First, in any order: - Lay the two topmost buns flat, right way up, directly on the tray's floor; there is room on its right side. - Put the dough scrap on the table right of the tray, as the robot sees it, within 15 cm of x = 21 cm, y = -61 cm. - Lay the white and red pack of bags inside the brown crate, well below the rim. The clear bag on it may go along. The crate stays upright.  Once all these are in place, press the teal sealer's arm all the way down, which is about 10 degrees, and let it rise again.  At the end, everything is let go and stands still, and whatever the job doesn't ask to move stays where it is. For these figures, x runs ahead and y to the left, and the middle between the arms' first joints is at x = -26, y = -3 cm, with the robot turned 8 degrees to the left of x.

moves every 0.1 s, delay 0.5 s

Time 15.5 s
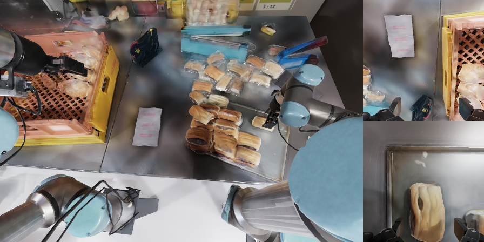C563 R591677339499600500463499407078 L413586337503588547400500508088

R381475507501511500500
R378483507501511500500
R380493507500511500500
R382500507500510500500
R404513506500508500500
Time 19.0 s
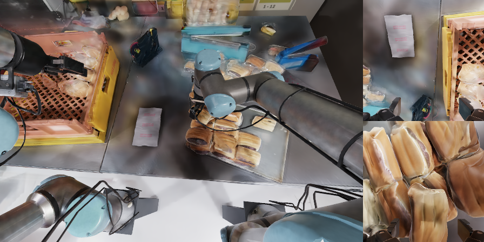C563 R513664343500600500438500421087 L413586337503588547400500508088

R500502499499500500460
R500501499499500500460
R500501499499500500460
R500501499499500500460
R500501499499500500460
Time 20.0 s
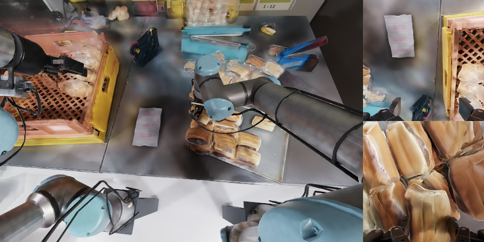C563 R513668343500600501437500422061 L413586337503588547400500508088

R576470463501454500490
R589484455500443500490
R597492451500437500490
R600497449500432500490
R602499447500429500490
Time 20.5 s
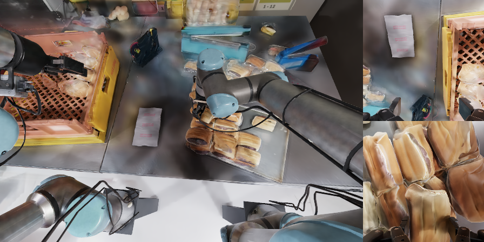C563 R516660341500600500443500418061 L413586337503588547400500508088

R606500445500426500490
R609501443500423500490
R614501441500421500490
R619501438500419500490
R620512437500420500490
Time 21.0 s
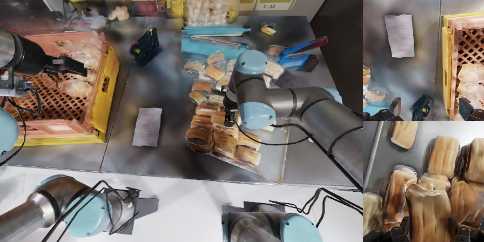C563 R542655330500600500494500400061 L413586337503588547400500508088

R621523436500421500490
R605549443500432500490
R588573451500443500490
R568585460501455500490
R548591470500467500490
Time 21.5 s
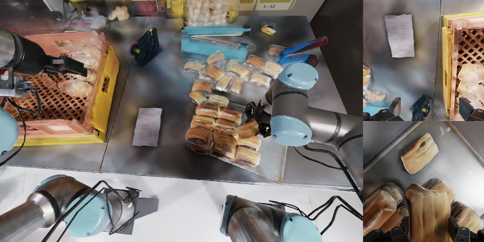C563 R565655319500600500546500411061 L413586337503588547400500508088

R529577479500479500490
R514558487500488500490
R506535493500494500490
R503520496
R502510498
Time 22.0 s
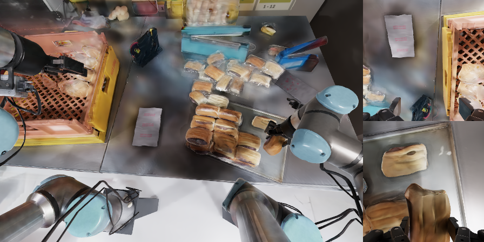C563 R591667307500600500587500451061 L413586337503588547400500508088

R501504499
hold
hold
hold
hold
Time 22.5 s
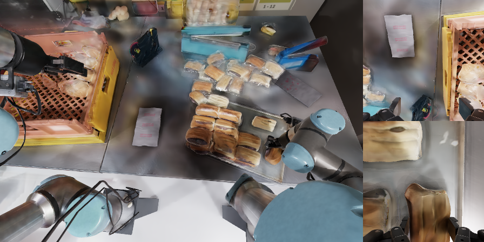C563 R596684303500600500593500463061 L413586337503588547400500508088

R500499500500500500516
R500499500500500500516
R500485500500500500516
R500471501500500500516
R500447509502500499516
R498427516503499499505
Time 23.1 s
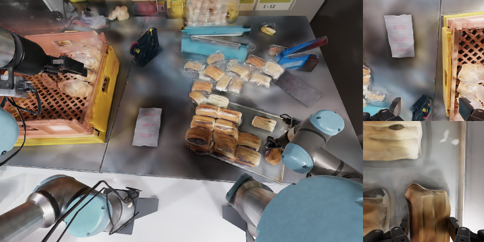C563 R597684303500600500593500464061 L413586337503588547400500508088

R494418536506498498500
R490414553508496498500
R487415568510495498500
R484418579512494498500
R483422586513493497500
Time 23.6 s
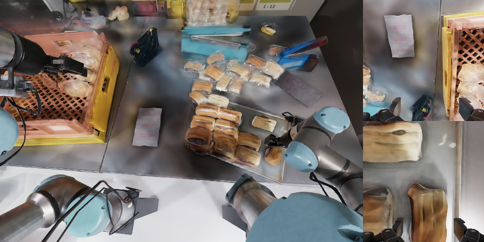C563 R597678303500600500593500464077 L413586337503588547400500508088

R482426591514493497500
R481432596514493497494 L506511503497496499500
R480438600514493497494 L512523505495491498500
R480446605514493497487 L523543510490483497500
R479453609514493497487 L532560514486476496500
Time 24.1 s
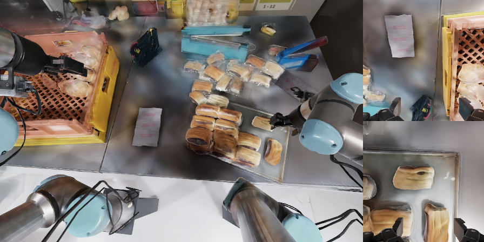C563 R594654319502600508595501467077 L413586337503588547400500508088

R478463612515493497480 L539572517483471495500
R478470614515493497483 L543579518481468494500
R477478616515493498476 L545583518479467494500
R477483617514493498480 L547584519479466493500
R477487618514492498474 L546586518480467493500
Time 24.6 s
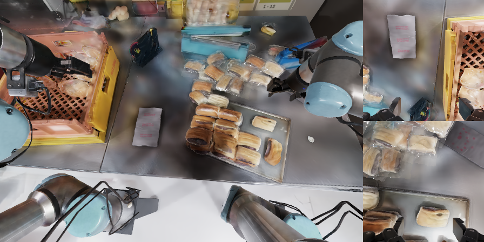C563 R588634348504597523597502475073 L416591338502590544400502501088

R477489618514492497479 L544586517480467494500
R477490618514492497474 L539588515482471495500
R477490618514493497480 L535588513484474495500
R477490618514493497474 L530589511487478496500
R477490618515493497479 L525589509489482497500
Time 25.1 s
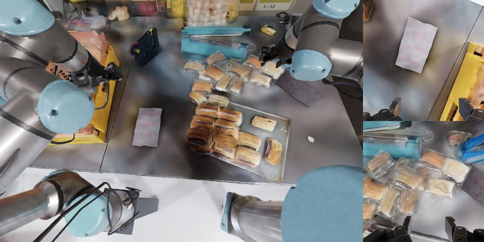C563 R582625382504593538598503482052 L429614344497597525405505468088

R477491615514493497475 L519588507492486497500
R477491613514493497480 L514588505494489498500
R480493596512494498480 L508578503496493499500
R483494581510495498486 L504568501497496499500
R488497555507497499491 L502548500
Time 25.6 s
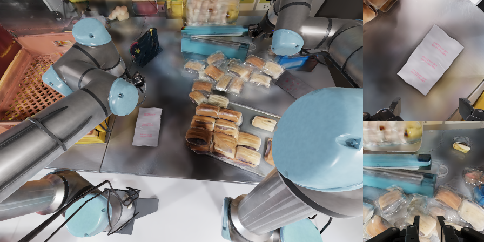C563 R575621417503586551600502491026 L440640349498600507419503441088

R492498534504498499500 L500531499
R495500519 L500517499
R497500509 L500509499
R498501505 L500504499
R498501503 L500502499
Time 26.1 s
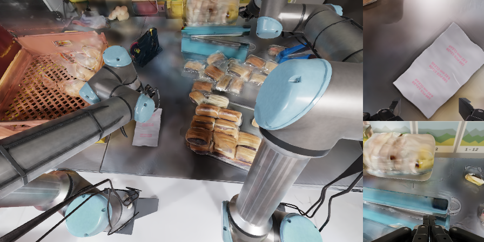C563 R569618448502578562600500497003 L445664351500600501426500433088

R498501501 L499501500
L499501500
hold
hold
hold
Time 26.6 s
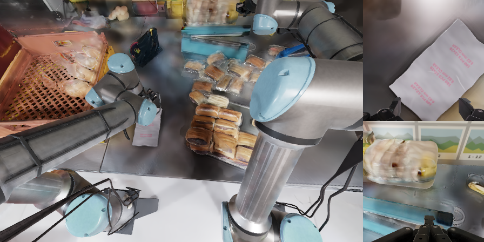C563 R567618455501577564600500498000 L445670351500600500426500432088

hold
L504502487
L508505474
L516510450
L522515431
L526519415
L529521406
R501498500 L525530414
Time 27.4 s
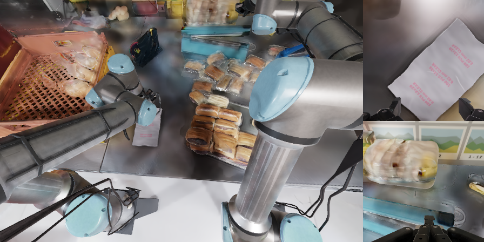C563 R567618455501577564600500499000 L445671350500600500426500432088

L522539425
L514543449
L508544469
L499535488
L493525501
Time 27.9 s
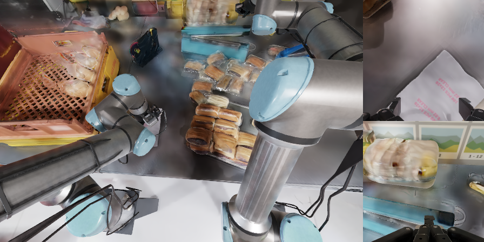C563 R567619455501577564600500499000 L451675332500600500426500432088

L477515511500507500500
L462508517500513500500
L455504520500518500500
L452502521500520500500
L466488514500516500500
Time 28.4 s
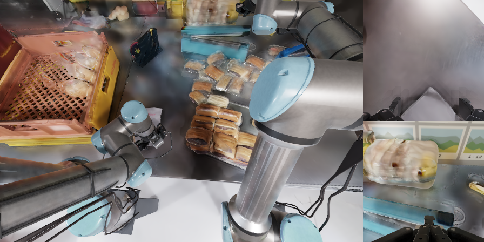C563 R567618455501577564600500498000 L456687315500600500426500432088

L480475506501511500500
L488460517501508500500
L492449530501507500500
L490458558501508500500
L488470580500510500500
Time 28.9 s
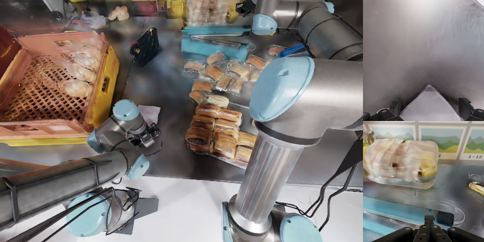C563 R567618455501577564600500499000 L445690319500600499418500442088

L485484597500512500500
L483494608500513500500
L482500611500513500500
L482503611500513500500
L484504596500511500500
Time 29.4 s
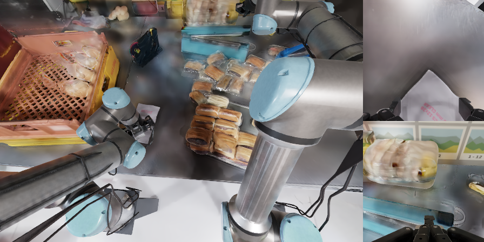C563 R567618455501577564600500499000 L441680327500600500413500451088

L486503581500509500500
L490502556500506500500
L494501535500504500500
L497501519
L499500509
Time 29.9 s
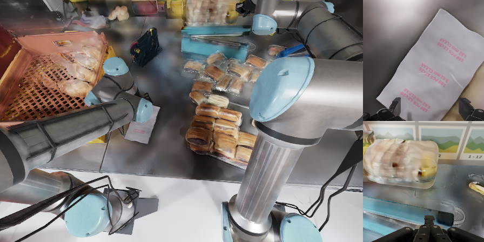C563 R567618455501577564600500499000 L436677357500600500407500463088

L500500505
L500500503
hold
hold
hold
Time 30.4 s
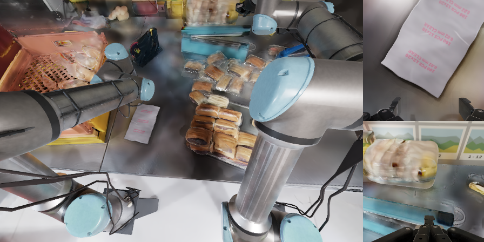C563 R567618455501577564600500499000 L433678373500600500405500469088

hold
hold
L502512497500502500500
L505525495500505500500
L506535493500506500500
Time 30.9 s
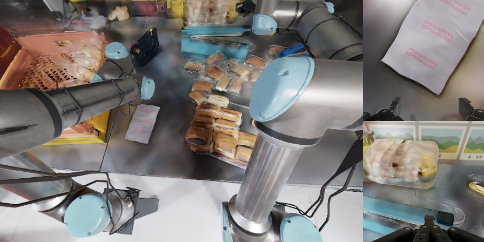C563 R567618455501577564600500499000 L432678375500600500405500469088

L508541491500507500500
L508534487500506500500
L509526482500505500500
L522516476500512500500
L535509470500519500500
L547505464500527500500
L555501459500532500500
L556501453500535500500
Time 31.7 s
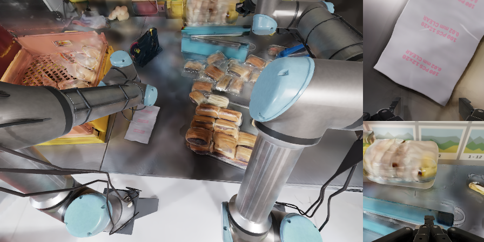C563 R567618455501577564600500499000 L434687373500600500403500474088

L556500448500537500500
L552500443500537500500
L549500439500538500500
L543500435500538500500
L538500432500538500500
